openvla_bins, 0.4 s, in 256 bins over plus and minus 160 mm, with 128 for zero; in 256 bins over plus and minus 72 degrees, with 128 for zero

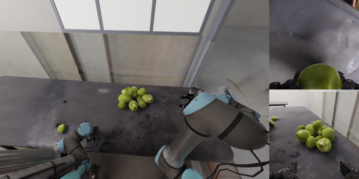R 368 97 971, -82 9 57, 38 -66 65, 87. L -362 331 960, -27 34 90, -92 17 -35, 74. Camera 949, 1 -70 -71

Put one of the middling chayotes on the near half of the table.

128 128 128 128 128 128 255 128 128 128 128 128 128 99
